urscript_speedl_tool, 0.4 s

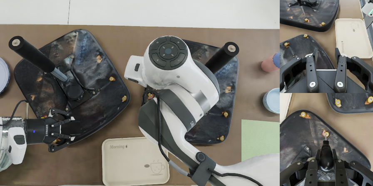R 58 643 117, 1 100 -1, -47 2 88, 26. L -209 643 -26, 73 68 4, 5 0 -100, 45. Camera 874, 1 99 15, 100 -1 0

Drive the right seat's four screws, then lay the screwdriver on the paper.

speedl(in_tool([0.001, 0.000, 0.005, 0.00, 0.00, -0.42]), a=5) # right
rq_move(255) # right
speedl(in_tool([0.000, 0.000, 0.000, 0.00, 0.00, 0.00]), a=5) # left
rq_move(125) # left
